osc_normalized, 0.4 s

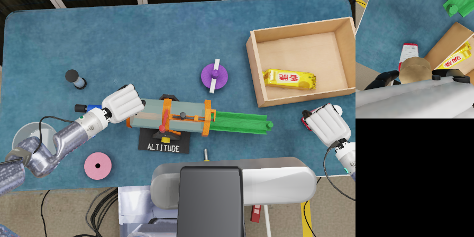R 352 -425 224, 16 -18 -97, 77 64 1, 54, tips -32 68 151, -33 135 148, -39 82 102, -49 85 83, -67 89 77. L 416 144 225, 1 0 -100, 40 -92 0, 22, tips 38 82 140, 43 120 138, 48 81 97, 58 84 76, 74 85 68. Camera 220 1 1124, 17 0 -99, -3 -100 0

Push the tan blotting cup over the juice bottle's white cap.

[0.182, -0.351, 0.090, 0.004, -0.002, -0.142, 0.23, 0.000, 0.000, 0.000, 0.000, 0.000, 0.000, 0.000, 0.000, 0.000, 0.000, 0.000, 0.000, 0.000, 0.000, 0.000, 0.000, 0.000, 0.000, 0.000, 0.000, 0.000, 0.82, 0.000, 0.000, 0.000, 0.000, 0.000, 0.000, 0.000, 0.000, 0.000, 0.000, 0.000, 0.000, 0.000, 0.000, 0.000]
